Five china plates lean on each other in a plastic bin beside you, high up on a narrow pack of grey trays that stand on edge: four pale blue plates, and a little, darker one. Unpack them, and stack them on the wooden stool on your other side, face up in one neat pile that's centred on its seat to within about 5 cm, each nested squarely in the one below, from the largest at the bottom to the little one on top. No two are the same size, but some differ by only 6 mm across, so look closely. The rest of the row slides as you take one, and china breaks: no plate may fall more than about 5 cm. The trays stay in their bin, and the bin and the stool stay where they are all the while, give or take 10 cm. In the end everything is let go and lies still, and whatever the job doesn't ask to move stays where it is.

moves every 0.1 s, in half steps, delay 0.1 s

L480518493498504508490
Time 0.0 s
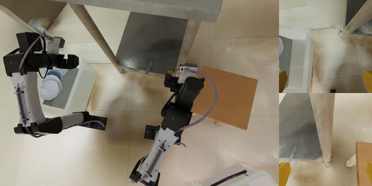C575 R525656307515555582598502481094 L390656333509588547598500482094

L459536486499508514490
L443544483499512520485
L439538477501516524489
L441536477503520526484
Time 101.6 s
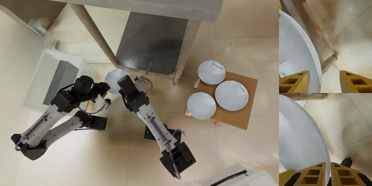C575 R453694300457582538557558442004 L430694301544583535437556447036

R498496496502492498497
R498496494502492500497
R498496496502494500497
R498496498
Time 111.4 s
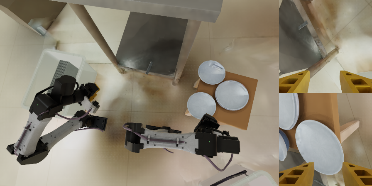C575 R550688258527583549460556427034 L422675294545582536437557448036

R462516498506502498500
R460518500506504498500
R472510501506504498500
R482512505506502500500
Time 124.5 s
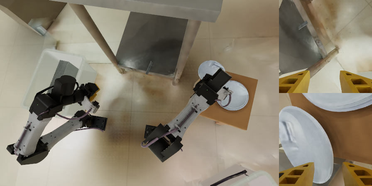C575 R561695308528584547457555428033 L422675294545582536437557448036

R502520506
R500512502
hold
hold
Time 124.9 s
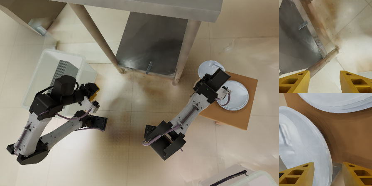C575 R562698309528584547456554428033 L422675294545582536437557448036

R500502500498500500467
R500502500498500500467
R502500500498500500489
hold
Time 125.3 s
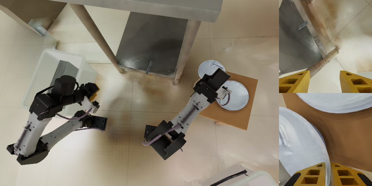C575 R562698309528584546456554428004 L422675294545582536437557448036

R502496502
R502496502
R502474500
R504454500
R514436493504498498497
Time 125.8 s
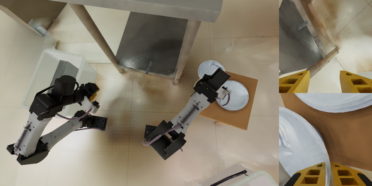C575 R560698307525587543455550426004 L422675294545582536437557448036

R528426491510496494497
R543426478512494491497
R550432466512492491497
R554440457512490491497
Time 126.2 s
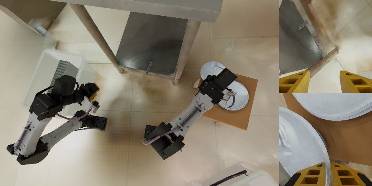C575 R565691302526587542453549426004 L422675294545582536437557448036

R554446453512488491497
R556450451512488491497
R556452451514488489497
R556454453516486489497
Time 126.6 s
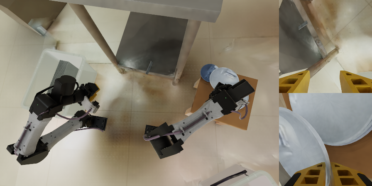C575 R574688291526587542453550427004 L422675294545582536437557448036

R552454455515486487497
R537458476513486487497
R529466483514484489497
R527474483514486491497
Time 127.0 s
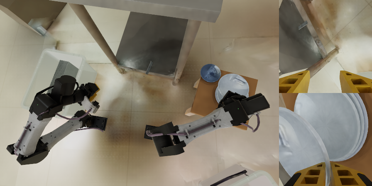C575 R580686284527585545456552427004 L422675294545582536437557448036

R531478479514488491497
R522476491512490491497
R516478499512490491497
R514482503512490491497
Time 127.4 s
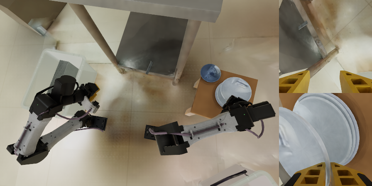C575 R582688280526585546457553427004 L422675294545582536437557448036

R514486501512492493497
R514490501512494493497
R512494499512494493497
R510498500512494495497
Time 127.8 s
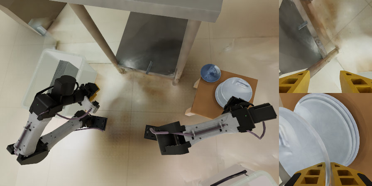C575 R584688279526584547459554427004 L422675294545582536437557448036

R504506498510494498497
R502506500508494500497
R500500502508496500497
R500494504510496498497
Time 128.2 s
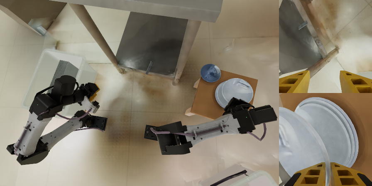C575 R585690279527584548460555427004 L422675294545582536437557448036

R500492504510496498497
R498492504510496498497
R500492502510496498497
R498492502508496498497
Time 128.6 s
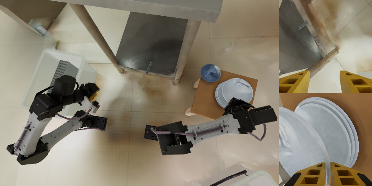C575 R585690279526583549460556427004 L422675294545582536437557448036

R498492504506498498497
R498492504
R498494502
R500494500
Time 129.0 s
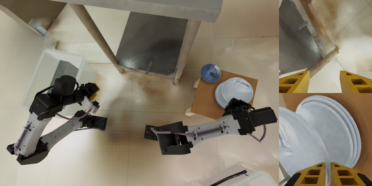C575 R585689279526581552461558429004 L422675294545582536437557448036

R500494498
R500494498
R500506498492502502497
R500518496486504509497
R502528494484504509497
R506534496486506509497
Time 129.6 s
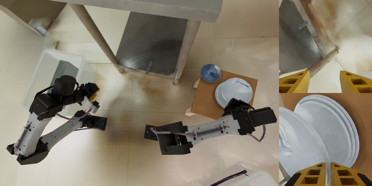C575 R584690278525583550459556428004 L422675294545582536437557448036

R508538500488504507497
R506542502490504506497
R500540502492502508497
R498534502492502508497
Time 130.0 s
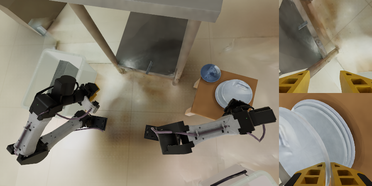C575 R585693278526584548459554427004 L422675294545582536437557448036

R500526502494502508517
R500524502494502506517
R500524504494502506512
R498524502494502508500
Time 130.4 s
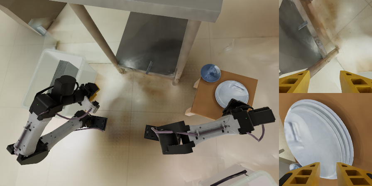C575 R586693278526584548459555427019 L422675294545582536437557448036

R498524500494502508500
R500518498494502506500
R493490488
R489464480
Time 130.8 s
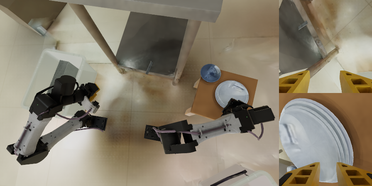C575 R585696278522586546456551426019 L422675294545582536437557448036

R491442482
R501418486501500486500
R500416498499498484506
R492420506499498482506
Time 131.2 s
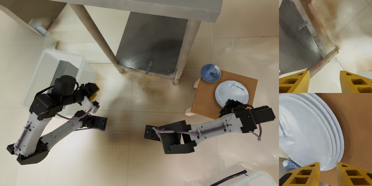C575 R580692277517588544453547425022 L422675294545582536437557448036

R485438527497496484509
R472452545495494488507
R469464558498494492507
R469470560498496494500
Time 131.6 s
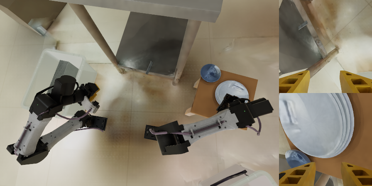C575 R575689284516589542458545421032 L422675294545582536437557448036

R469472560498498494500
R469474560498498494500
R471476559500500492500
R475478559500500490500
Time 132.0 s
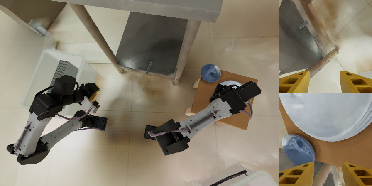C575 R568689295512591540462542417034 L422675294545582536437557448036

R488478539502502490500
R493486530500504492500
R497494528500504492500
R494500532500502494500
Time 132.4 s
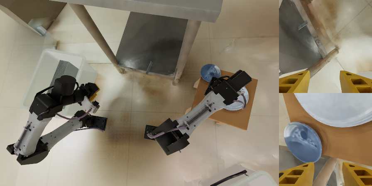C575 R564689301513591540464542417034 L422675294545582536437557448036

R499500520
R503510512
R504514510
R502518510
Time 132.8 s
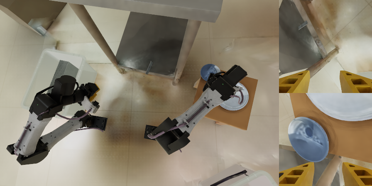C575 R564690306515590541465543417034 L422675294545582536437557448036

R500518508
R502518508
R502516508
R502518508496502500500
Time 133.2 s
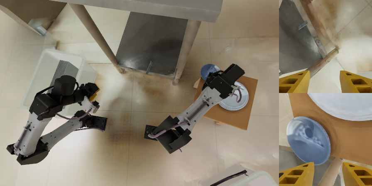C575 R564692307515590540464543417034 L422675294545582536437557448036

R502514506
R502508502
R504502500
hold
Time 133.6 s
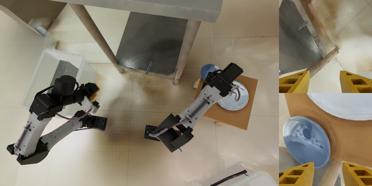C575 R563694308515591539463542417034 L422675294545582536437557448036

hold
hold
hold
hold
hold
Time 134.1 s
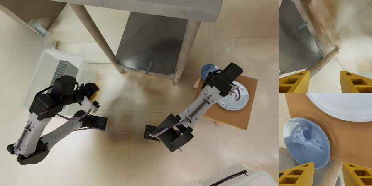C575 R564694308515591539463542417034 L422675294545582536437557448036

hold
R502518510500498500494
R507538518500498498494
R505550518
R501548512
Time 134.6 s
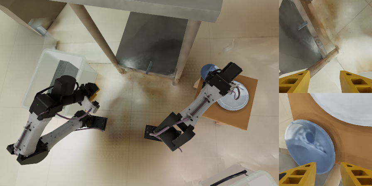C575 R565697310517590540465543417029 L422675294545582536437557448036

R500536510
R502530508
R500520504
R498512500
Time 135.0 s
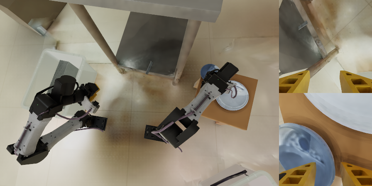C575 R566704313516591539465542416029 L422675294545582536437557448036

R498504498
hold
R500502498498502500471
R500502498498502500471
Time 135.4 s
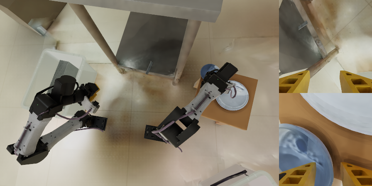C575 R565704313516591539465542416009 L422675294545582536437557448036

R500500500500502500492
hold
hold
hold
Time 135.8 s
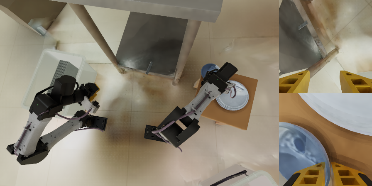C575 R565704313517591538464542417005 L422675294545582536437557448036

R500480500
R500460498
R508440492502498500496
R520424491504496496496
R537414488510496492496
R549414478512494489496
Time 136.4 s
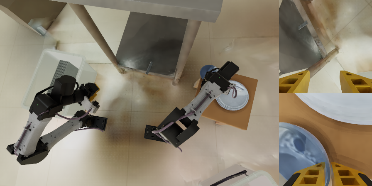C575 R565699309513593534463536415005 L422675294545582536437557448036

R554424463512494489496
R554428457510490492496
R554432453510490492496
R556434455512490489496
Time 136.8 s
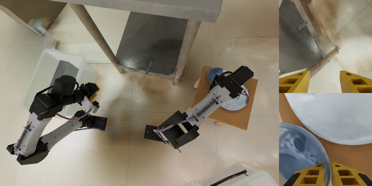C575 R572692300514593533462536415005 L422675294545582536437557448036

R554442455512490491496
R552444453510490492496
R552448453512490491496
R550450458512488491496
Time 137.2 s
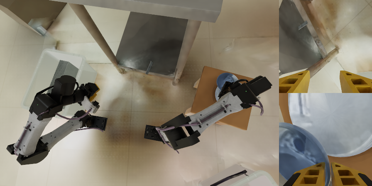C575 R580687290515593534462537415005 L422675294545582536437557448036

R537458472512488491496
R533468478510488492496
R529476481510490494496
R531478479510492496496
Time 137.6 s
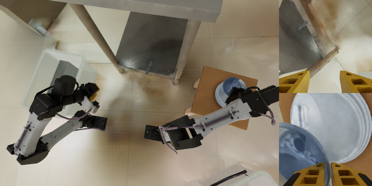C575 R584686285515593535463538415005 L422675294545582536437557448036

R523484485510492496496
R520488495510492494496
R516488499510492494496
R514494499510494496496
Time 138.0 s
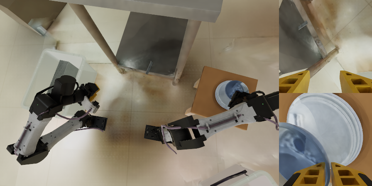C575 R586687282514592536465538414005 L422675294545582536437557448036

R512500497508496498496
R510506496508496498496
R506508496508496500496
R504502498508496500496
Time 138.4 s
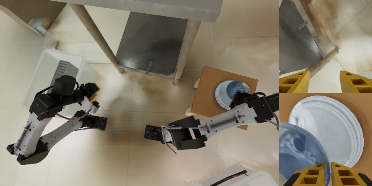C575 R588689281515592536465539415005 L422675294545582536437557448036

R504496500508496500496
R504494502508496500496
R504494500508496500496
R504494500506496500496
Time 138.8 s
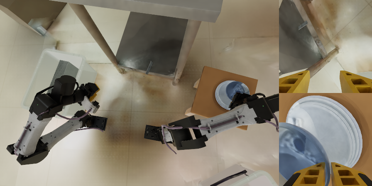C575 R588689281514592537466540415005 L422675294545582536437557448036

R504494502506496498496
R502494504
R502494502
R502496500
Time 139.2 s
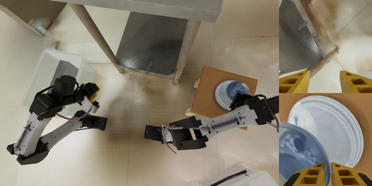C575 R588689281514591539467542415005 L422675294545582536437557448036

R502496500
R502496500
R502496500
R502496500
hold
R502496500
R502496500
R502496500
hold
R502512498494500500496
R502528498486498503496
R500540498486498503496
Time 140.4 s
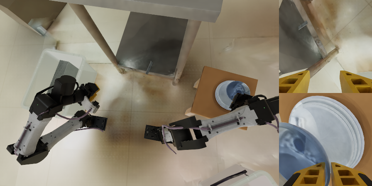C575 R588689281514591539468542415005 L422675294545582536437557448036

R500548496486498505496
R492548498488496505496
R486550499490496506496
R486542501490496506496
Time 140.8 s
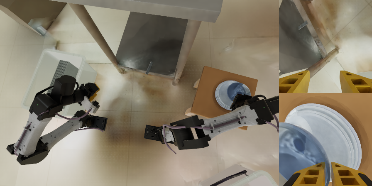C575 R590693280515592536468539414005 L422675294545582536437557448036

R486532501492496506496
R486524501492496506516
R486524501492496506516
R486524501494496506512
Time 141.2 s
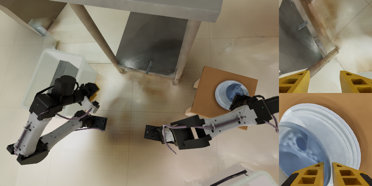C575 R590694280515592536468539414019 L422675294545582536437557448036

R486524501494496506500
R488522501494498506500
R492514500494498504500
R494490494
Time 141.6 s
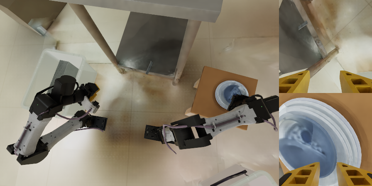C575 R589696281513593535468537413020 L422675294545582536437557448036

R493468486
R499448484
R511426485504502492500
R513416485503502488506
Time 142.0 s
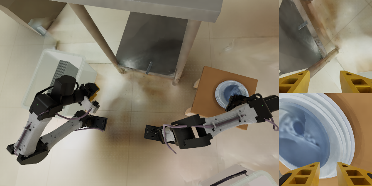C575 R585693280507594532468533411020 L422675294545582536437557448036

R513412479504504490506
R511402473503504488523
R511396471503504488520
R513424479503502488509
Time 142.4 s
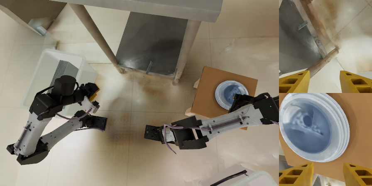C575 R584681276507595532468532411044 L422675294545582536437557448036

R515452487503502488500
R512478491504502494500
R510480492504504496500
R510480492504504496500
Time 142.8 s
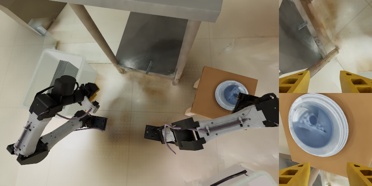C575 R585678276509594532469533411044 L422675294545582536437557448036

R510480492504504494500
R508484496504502496500
R504488498
R502490502
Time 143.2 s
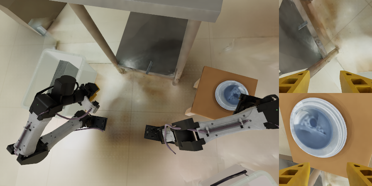C575 R586676275511594532468534412044 L422675294545582536437557448036

R500496502
hold
hold
hold
